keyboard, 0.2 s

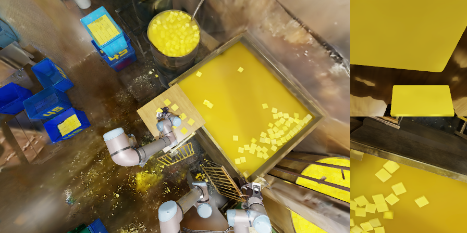R 498 1006 -282, 28 87 40, -81 -1 59, 88. L -154 1335 274, -56 70 44, -63 -1 -78, 50. Camera 2077, 0 99 16, 100 0 0

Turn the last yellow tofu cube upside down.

L> a1 r6 k6 l6
